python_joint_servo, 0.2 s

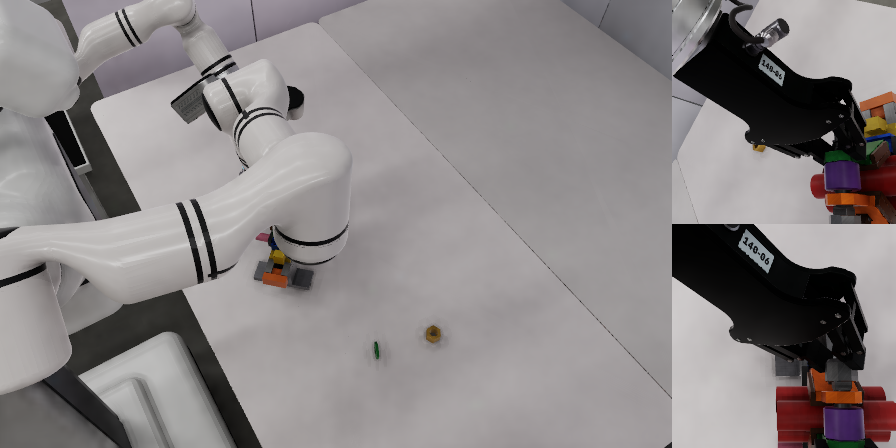R joints 81 90 -146 -90 73 68 42, 328 -1 160, 17 17 -97, 71 -70 0, 25. L joints -27 -111 82 79 113 82 -46, 373 50 163, 20 -72 -66, -50 51 -70, 22. Camera 115 -540 935, 29 50 -82, 86 -51 0
right.servo_j([1.408, 1.565, -2.543, -1.566, 1.273, 1.187, 0.727])
right.gripper.move(0.025)
left.servo_j([-0.478, -1.946, 1.430, 1.385, 1.972, 1.423, -0.801])
left.gripper.move(0.022)

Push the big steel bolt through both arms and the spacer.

right.gripper.move(0.013)
left.servo_j([-0.469, -1.952, 1.435, 1.402, 1.978, 1.423, -0.809])
left.gripper.move(0.009)
